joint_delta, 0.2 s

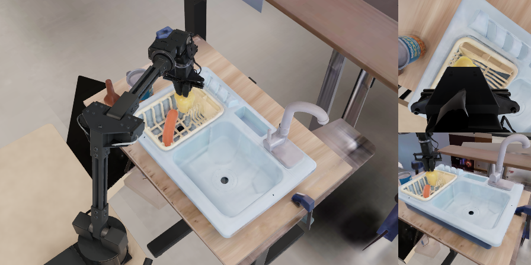R joints 25 17 -12 -1 82 -5, 341 154 99, 2 0 -100, 50 -86 1, 3. Camera -91 -423 943, 37 44 -82, 77 -64 0

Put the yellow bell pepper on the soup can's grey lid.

R502506445499557501497
